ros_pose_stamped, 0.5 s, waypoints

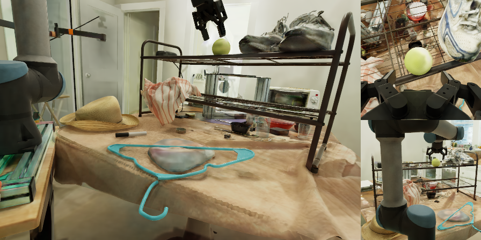R 603 -95 376, 50 0 -87, -1 -100 -1, 85. Camera 183 -666 232, 47 85 -23, 88 -46 8
pose: {position: {x: 0.6029, y: -0.0951, z: 0.3764}, orientation: {x: -0.966, y: 0.003, z: -0.258, w: 0.002}}
gripper: {position: 0.0848}

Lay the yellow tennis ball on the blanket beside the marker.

pose: {position: {x: 0.6393, y: -0.0952, z: 0.3482}, orientation: {x: -0.966, y: 0.003, z: -0.259, w: 0.002}}
gripper: {position: 0.0849}
